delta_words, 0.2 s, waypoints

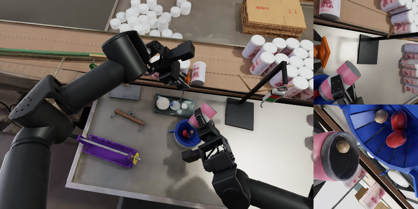R 192 665 268, -4 36 93, -70 -68 23, 63. L 112 567 356, 68 72 -10, -15 0 -99, 18. Camera 785, 0 90 43, 100 0 0

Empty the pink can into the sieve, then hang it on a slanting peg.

R left 6 down 3 near 7 tipaway 4 tipright 5 close 41 L right 0 tipaway 0 close 18
